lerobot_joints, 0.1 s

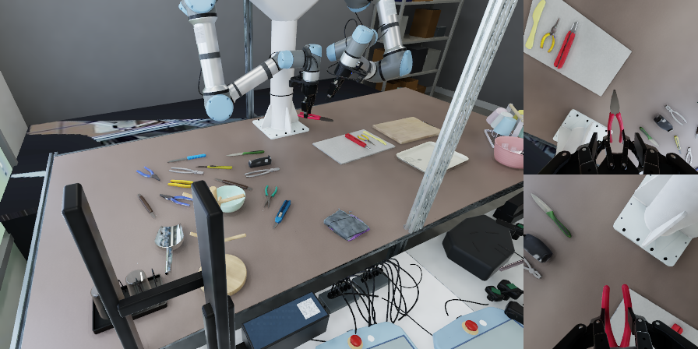R joints 19 -44 113 -118 102 -137, 291 -21 197, 0 0 -100, -56 83 0, 38. L joints -41 -142 -108 -61 -137 -94, 373 41 302, -28 -18 -94, 55 -83 0, 60. Camera 1445 -870 789, -74 38 -56, 45 89 0
{"right_j1.pos": 18.6, "right_j2.pos": -43.8, "right_j3.pos": 113.0, "right_j4.pos": -118.1, "right_j5.pos": 102.0, "right_j6.pos": -137.2, "right_grip.pos": 43, "left_j1.pos": -40.7, "left_j2.pos": -141.5, "left_j3.pos": -107.6, "left_j4.pos": -60.5, "left_j5.pos": -137.3, "left_j6.pos": -94.2, "left_grip.pos": 69}

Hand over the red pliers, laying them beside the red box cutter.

{"right_j1.pos": 18.6, "right_j2.pos": -43.8, "right_j3.pos": 113.0, "right_j4.pos": -118.1, "right_j5.pos": 102.0, "right_j6.pos": -137.2, "right_grip.pos": 1, "left_j1.pos": -40.6, "left_j2.pos": -142.1, "left_j3.pos": -108.0, "left_j4.pos": -60.4, "left_j5.pos": -137.4, "left_j6.pos": -95.5, "left_grip.pos": 69}
